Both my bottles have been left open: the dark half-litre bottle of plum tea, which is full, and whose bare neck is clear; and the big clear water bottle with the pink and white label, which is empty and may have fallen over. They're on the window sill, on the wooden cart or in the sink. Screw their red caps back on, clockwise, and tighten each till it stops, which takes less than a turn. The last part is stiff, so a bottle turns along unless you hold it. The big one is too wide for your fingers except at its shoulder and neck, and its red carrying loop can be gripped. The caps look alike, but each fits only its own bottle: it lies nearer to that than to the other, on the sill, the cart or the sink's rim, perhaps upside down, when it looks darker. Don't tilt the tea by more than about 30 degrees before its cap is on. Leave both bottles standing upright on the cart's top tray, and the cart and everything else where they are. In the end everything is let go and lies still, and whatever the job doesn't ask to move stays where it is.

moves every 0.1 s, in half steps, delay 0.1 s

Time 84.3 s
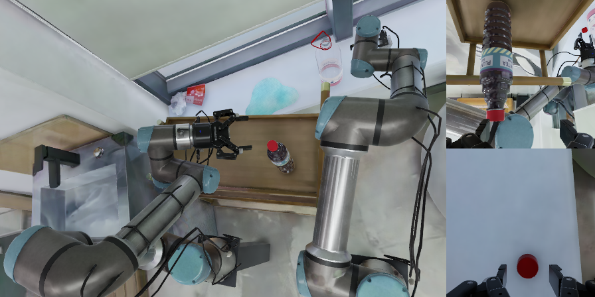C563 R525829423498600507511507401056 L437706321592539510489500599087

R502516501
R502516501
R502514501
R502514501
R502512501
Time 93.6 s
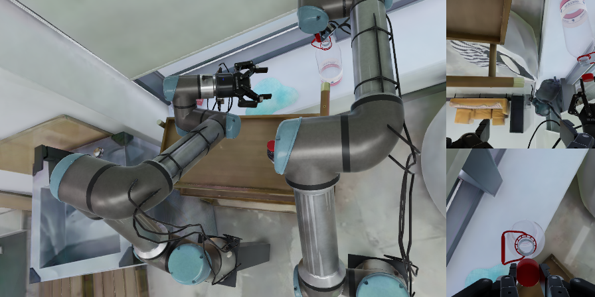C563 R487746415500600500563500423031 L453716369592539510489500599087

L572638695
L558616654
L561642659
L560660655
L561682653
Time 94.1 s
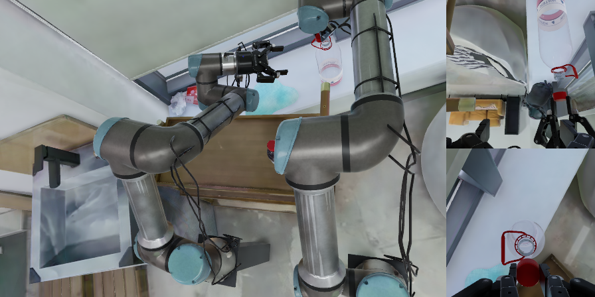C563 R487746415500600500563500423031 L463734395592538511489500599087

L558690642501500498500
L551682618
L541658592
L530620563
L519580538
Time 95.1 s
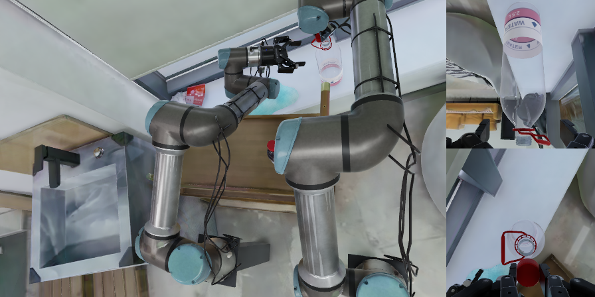C563 R487746415500600500563500423031 L472767416592537511489500599087

hold
L499496497
L499494497
L499494497
L500494500
L500494500
hold
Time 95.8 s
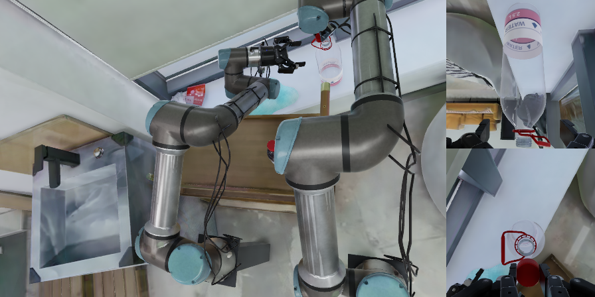C563 R487746415500600500563500423031 L472767416592537511489500599087

hold
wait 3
L512506502
L522510503
L526510504
L534516505
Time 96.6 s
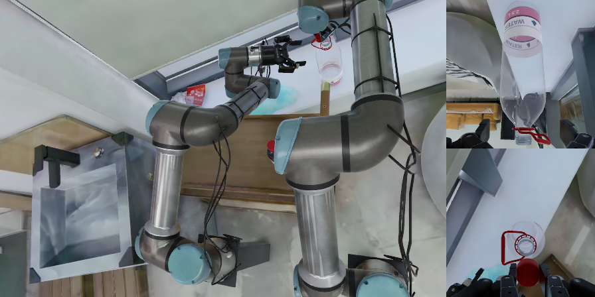C563 R487746415500600500563500423031 L473766416592537511489500599087

L538518506
L534518505
L538518506
L539518504
L535516503
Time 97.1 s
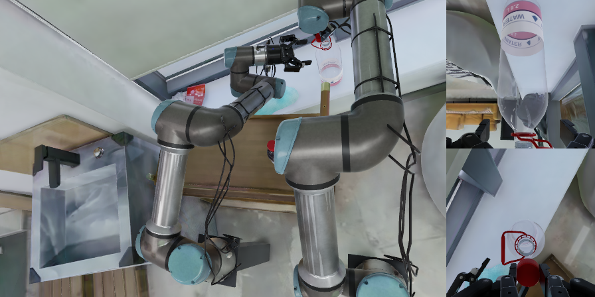C563 R487746415500600500563500423031 L478768417592537511489500599087

L537514504
L537512504
L534512505
L532510504
L530510504
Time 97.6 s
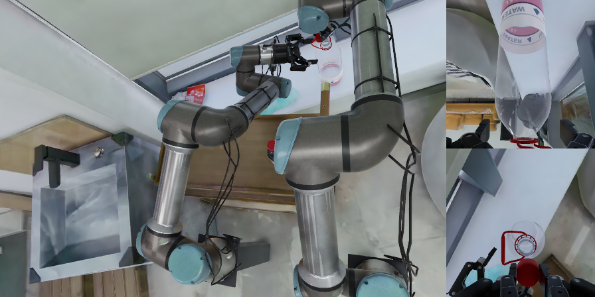C563 R487746415500600500563500423031 L484769418592537511489500599087

L528508503
L527508503
L525506502
L523506501
L521506501
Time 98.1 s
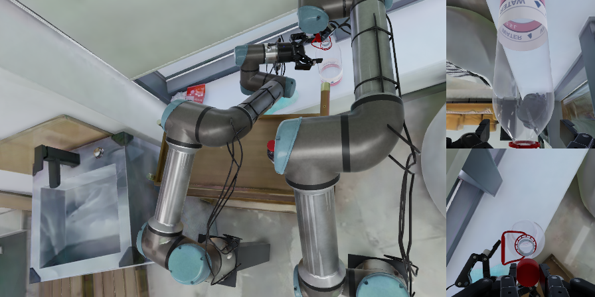C563 R487746415500600500563500423031 L488770418592537511489500599087

L518506502
L516506501
L516506501
L513506500
L512506502
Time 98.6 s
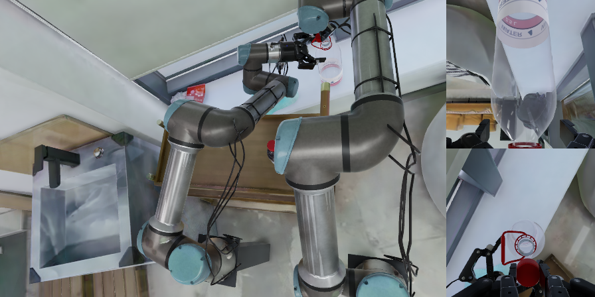C563 R487746415500600500563500423031 L490770419592537511489500599087

L510506501
L510506501
L510508501
L510508501
L508508501
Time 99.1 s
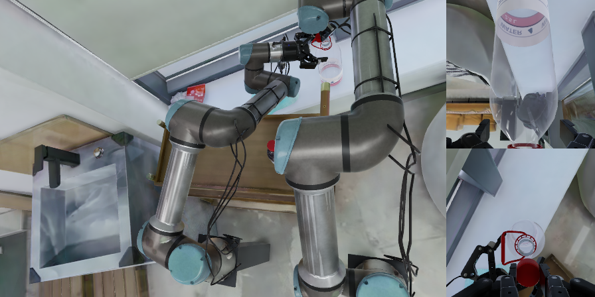C563 R487746415500600500563500423031 L492770419592537511489500599087

L509506499
L509506499
L509506499
L508506501
L508506501
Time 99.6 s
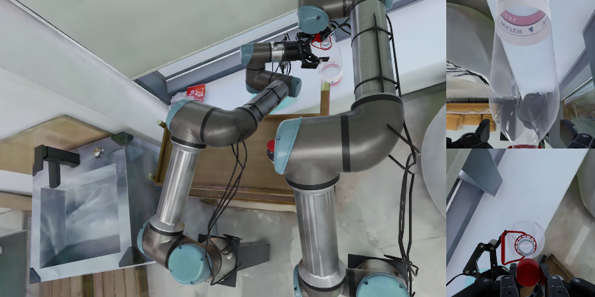C563 R487746415500600500563500423031 L493770419592537511489500599087

L508506501
L508506501
L506506500500500500460
L504506499500500500460
L503506499500500500460
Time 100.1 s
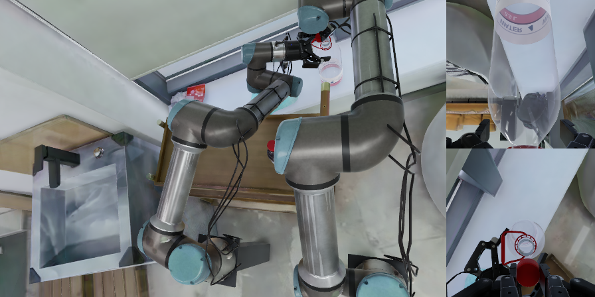C563 R487746415500600500563500423031 L494770419592537511489500599087

L500506500
L500506500500500500460
L500506500500500500460
L500506500500500500460
L500506500500500500460
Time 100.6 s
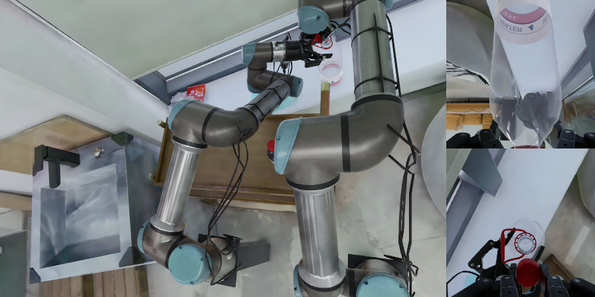C563 R487746415500600500563500423031 L494770419592537511489499599063

L500504500
L500504500
L498504499
L498504499
L498506499
L498506499
L498506499
L498506499
L498506499
L498506499
L498506499
L498506499
R503508503 L498506499
R508514507 L498506499
R511520510 L498506499
R513522511 L498506499
R515522513 L498506499
R515522513499500497490 L498506499
R515522513 L498506499
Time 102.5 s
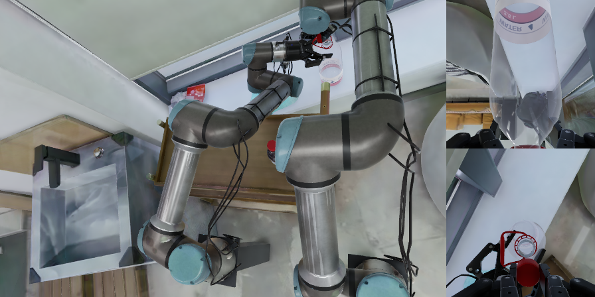C563 R488748416500600500563500423031 L494770419592537511489499599063

R515520511 L498506499
R516520510 L498506499
R512516508 L498506499
R510514508 L498506499
R510514508 L498506499
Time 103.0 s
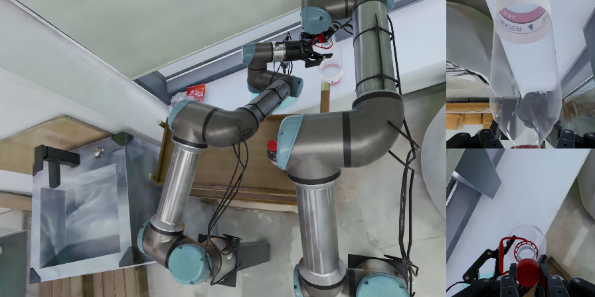C563 R490751418501600499564499423031 L494770419592537511489499599063

R510514508 L498506499
R509514505 L498506499
R509512505 L498506499
R509512505 L498506499
R507512504 L498506499
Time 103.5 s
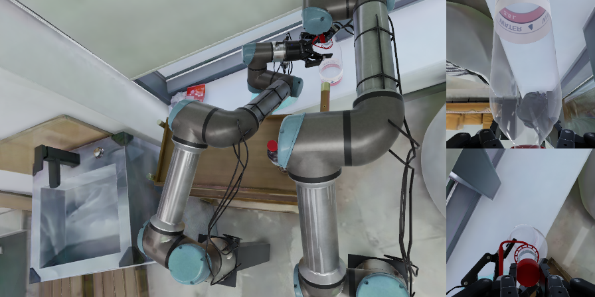C563 R490753418501600499564499423031 L494770419592537511489499599063

R507510504 L498506499
R508508503 L498506499
R506508502 L498506499
R506508502 L498506499
R506510502 L498506499
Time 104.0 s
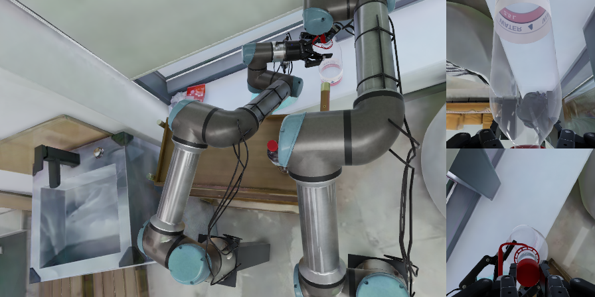C563 R491754419501600499564499423031 L494770419592537511489499599062

R504510501 L498506499
R504512501 L498506499
R504510501 L498506499
R504512501 L498506499
R504512501 L498506499
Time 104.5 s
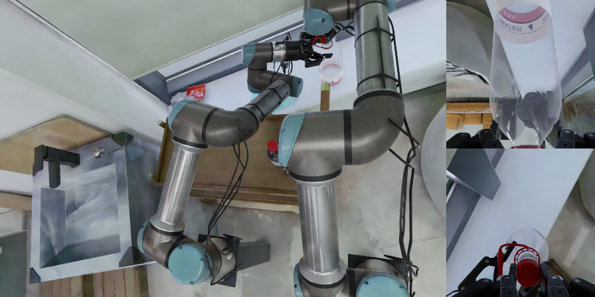C563 R491755419501600499564499423031 L494770419592537511489499599062

R504510501 L498506499
R504508501 L498506499
R504506499 L498506499
R504506499 L498506499
R503506499 L498506499
R503504499 L498506499
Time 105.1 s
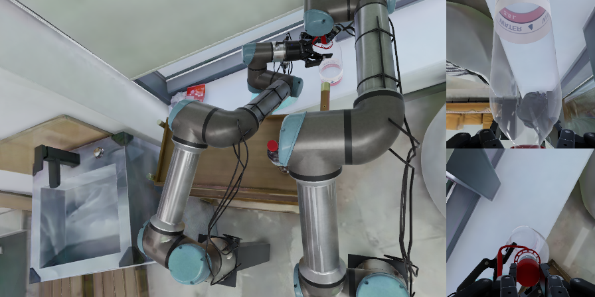C563 R491756419501600499563499423031 L494770419592537511489499599062

L498506499
L498506499
L498506499
L498506499
R498500499500502500490 L498506499
R500500500500504500490 L498506499
R500502500500510500490 L498506499
R499502502500514500490 L498506499
R499502502500518500490 L498506499
R499502502500522500490 L498506499
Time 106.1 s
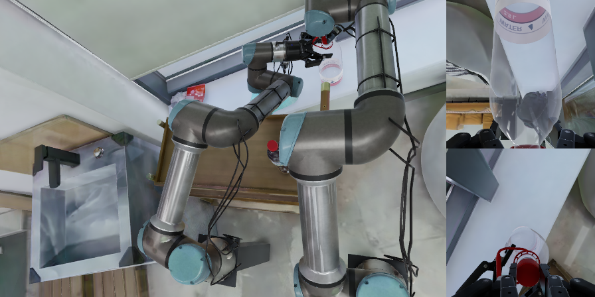C563 R492757419501600499560499420031 L494770419592537511489499599062

R497500501500528500490 L498506499
R497500501500534500490 L498506499
R497500501500540500490 L498506499
R497500501500544500490 L498506499
R497500501500546500490 L498506499
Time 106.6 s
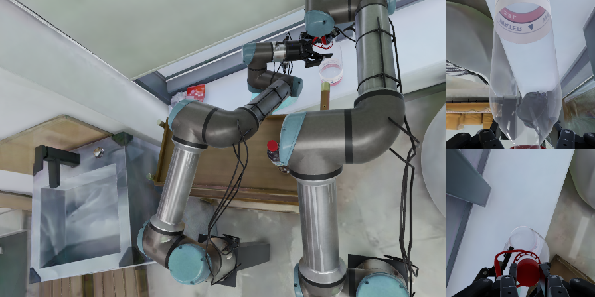C563 R492758419501600499546498411031 L494770419592537511489499599062

R497502501500548500490 L498506499
R497502501500548500490 L498506499
R497502501502550501490 L498506499
R497502501503550499490 L498506499
R497502501503550499490 L498506499
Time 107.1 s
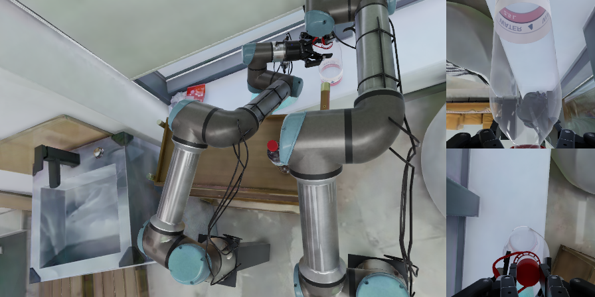C563 R492758419501600499522499402031 L494770419592537511489499599062

R497500501501550498490 L499506497
R498500499500550500490 L499504497
R498498499500550500490 L499504497
R498498499500550500490 L499504497
R497498501500550500490 L499504497
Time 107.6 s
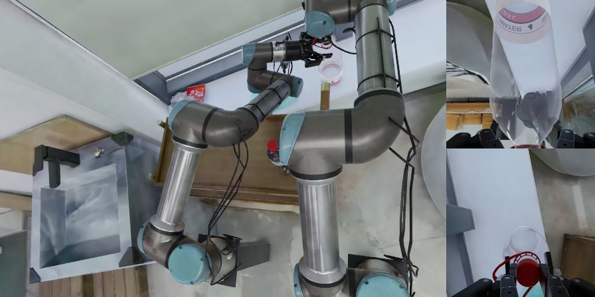C563 R492758419501600499496499400031 L494770419592537511489499599062

R497498501500550500490 L499506497
R497500501500550500490 L499506497
R497498501500550500490 L499506497
R497498501501550498490 L499506497
R497498501503550499490 L501506498
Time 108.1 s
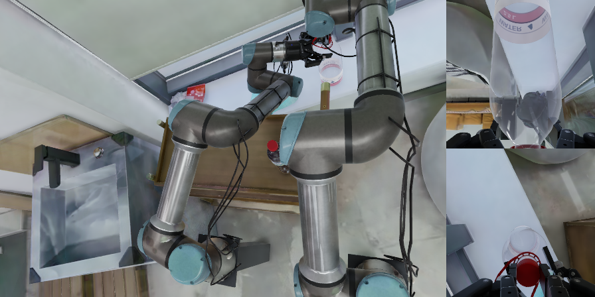C563 R492759419501600498470499405031 L494770419592537511489499599062

R497498503503550499490 L501506498
R497498503503550499490 L501506498
R497498503503550499490 L499506497
R497498503503548499490 L499506497
R497498503503548499490 L499506497
